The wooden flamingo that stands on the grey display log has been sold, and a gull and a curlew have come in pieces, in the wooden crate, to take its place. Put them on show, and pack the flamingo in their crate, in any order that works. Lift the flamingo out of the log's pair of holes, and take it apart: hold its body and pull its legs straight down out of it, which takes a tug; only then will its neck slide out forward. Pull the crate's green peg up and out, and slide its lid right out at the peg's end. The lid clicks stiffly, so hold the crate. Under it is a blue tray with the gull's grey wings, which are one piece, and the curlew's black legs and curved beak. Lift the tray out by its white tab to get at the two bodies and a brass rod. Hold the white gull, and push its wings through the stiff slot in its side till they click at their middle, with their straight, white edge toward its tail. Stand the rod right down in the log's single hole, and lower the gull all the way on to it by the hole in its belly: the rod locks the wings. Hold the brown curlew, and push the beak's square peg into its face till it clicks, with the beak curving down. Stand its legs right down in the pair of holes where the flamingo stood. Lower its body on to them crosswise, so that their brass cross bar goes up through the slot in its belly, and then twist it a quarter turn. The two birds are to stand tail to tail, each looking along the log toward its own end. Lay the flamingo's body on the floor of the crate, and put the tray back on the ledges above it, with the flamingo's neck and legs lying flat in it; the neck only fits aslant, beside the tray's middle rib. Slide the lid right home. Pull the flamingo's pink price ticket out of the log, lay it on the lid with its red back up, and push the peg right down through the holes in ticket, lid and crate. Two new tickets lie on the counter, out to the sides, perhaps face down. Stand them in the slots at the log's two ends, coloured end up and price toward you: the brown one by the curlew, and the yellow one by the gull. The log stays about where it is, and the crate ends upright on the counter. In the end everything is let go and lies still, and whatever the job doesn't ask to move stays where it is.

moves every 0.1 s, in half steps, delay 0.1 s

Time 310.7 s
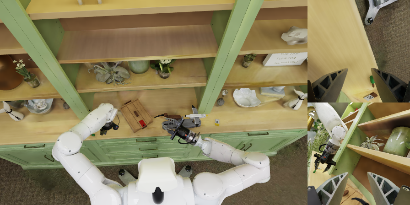C557 R510757381415476546552455572038e616722302 L407800385474596506468497405043e401691317

L435510488505482506500e476518480
L458506490502488504500
L469502494501490502500
L467502495502490504500
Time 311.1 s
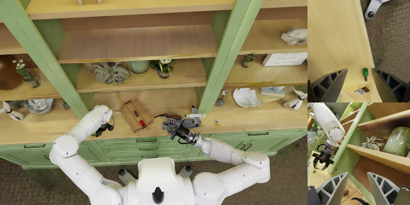C557 R510757381415476546552455572038e616722302 L397802384470595505477498403043e398693314

L468504492502490504500
L476504495501492502500
L480502496503494501500
L486502498
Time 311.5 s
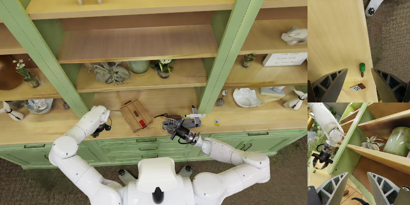C557 R510757381415476546552455572038e616722302 L391803383468595504483499401043e397694314

L488502497500496500500
L488500499
L486500498501496502500
L487502495
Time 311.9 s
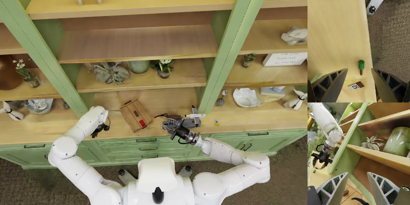C557 R510757381415476546552455572038e616722302 L388803382467594504485499401043e397695313

L492500497
hold
hold
hold
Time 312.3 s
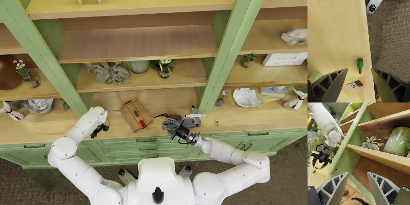C557 R510757381415476546552455572038e616722302 L387803382466594504486500401043e396695313

L496508500500498500486
L491518500500500500486
L488530499500500500492
L486536498
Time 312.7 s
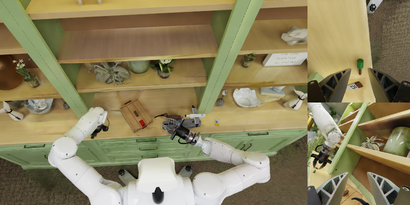C557 R510757381415476546552455572038e616722302 L386806382466594505487500401030e396696313

L484540498499502498500
L484540498
L487532499
L490526498
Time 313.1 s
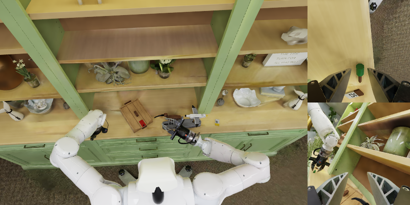C557 R510757381415476546552455572038e616722302 L383813382467594505486500401030e396700314

L496516502
L498510501
L501504502500500500469
L503500501500500500469
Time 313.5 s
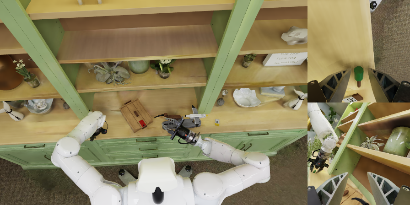C557 R510757381415476546552455572038e616722302 L382816382467594504486500401023e397701315

L503498503500500500483
L503498501500500500485
L503500501500500500485
L501500502500500500485
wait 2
L503488501
L503478501
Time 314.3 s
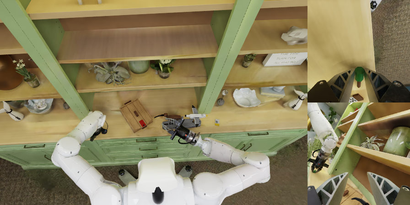C557 R510757381415476546552455572038e616722302 L382816382466594504486500401015e397701315

L501464502
L499454498
L500460500
L500470500
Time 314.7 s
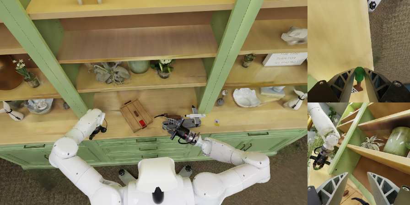C557 R510757381415476546552455572038e616722302 L382808382466594505486500401015e396698313

L499486498
L500494500
hold
hold
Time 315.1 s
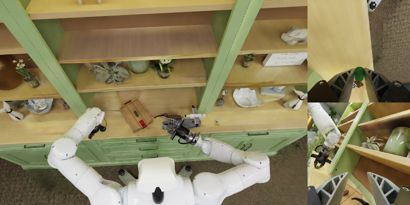C557 R510757381415476546552455572038e616722302 L382806382467594505486500401015e395697312

R492516497501498493500 L518494501501496493490
R486532493502496484500 L535490504503494483490
R479548492503492477500 L551484510506492475490
R476552491506492473500 L556482512507490473490
R473560493507490471500 L566480514506488469490
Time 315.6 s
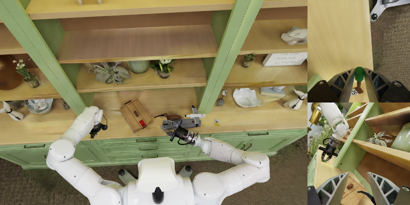C557 R507766380410489542541446573038e615722303 L391804383481598506492504400015e394697310

R469566490506490469500 L570478514507488466490
R480542496502494479500 L544484511506492480490
R481540493502492479500 L544486509506492480490
R474556490505490472500 L563482513507488471490
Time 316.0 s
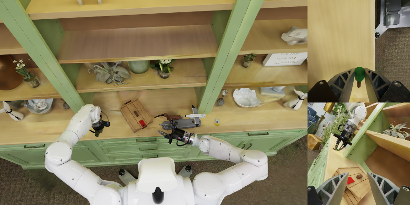C557 R503775378407502538528439574038e615722305 L401801385496600508499508400015e392697307

R479542492504492479500e495510504 L544486511505492478490
R479540492502492479500e494512507 L544486509505492478490
R474554492506492473500 L560482512507488471490
R479538492504494480500 L544486511504492479490
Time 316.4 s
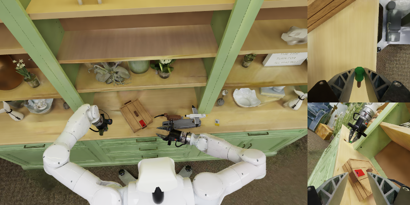C557 R499786377407519533512433573038e613723307 L412798387514598512508511401015e390699305

R479534492503492483500 L545486508504492479490e490520487
R476550491504490474500 L560482510507490471490e485524482
R480536494503494481500 L545486508505492478490
R484524494503496488500 L545486508505492478490
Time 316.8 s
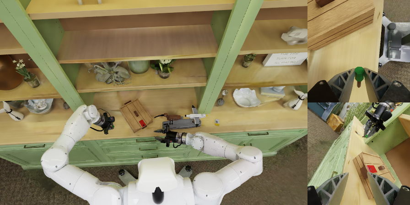C557 R495795376410532529498431572038e611724310 L422795389529594517516512402015e388702303

R484532494502494484500 L562480511507488471490
R485524491501494488500 L543486507504492480490
R489512496502496495500 L545488506504492480490
R495514498501498493500 L562480511507488471490
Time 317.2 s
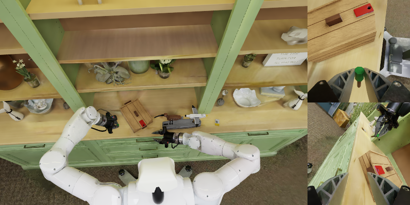C557 R493800375412539526490430571038e610725313 L432792391543588522524513404015e387704300

R495512498 L545488506504492479490
R497502497 L543488507504492479490
L560480512507490471490
L544486504504494479490
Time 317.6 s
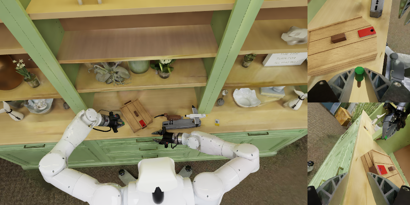C557 R492801374413541526488430571038e609725314 L444788393558576530534511407015e385707298

L544488504504492479490
L559478513507488471490
L544488504504492479490
L546492504504492479490e496524491
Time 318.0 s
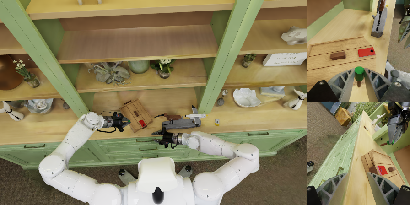C557 R492801374413541526488430570038e609725314 L454786394567565535541507409015e385710297

L561488510507488471490e497530493
L547496503504494479490
L541504499503494483490
L546502505506492480490
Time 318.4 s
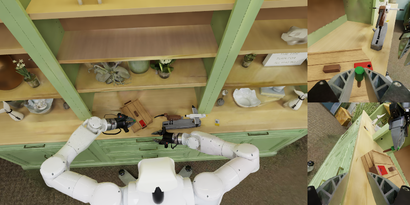C557 R492801374413541526488430570038e609725314 L462784396573554541547504412015e384714296

L550508495502494479490
L527506497500496489490
L523506498501498493490
L523504503502496490490
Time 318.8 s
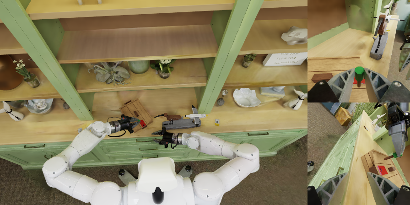C557 R492801374413541526488430570038e609725314 L469785396577544546551501414015e385717297

L525508497502498490490
L521508497501498493490
L517506499499498494490
L512502497
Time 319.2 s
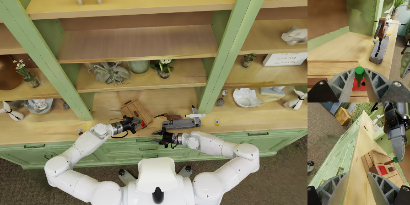C557 R492801374413541526488430570038e609725314 L473787396579539548553498415015e385718298

L510504498501500497490
L511504500503498497490
L514508498500498496490
L514508496
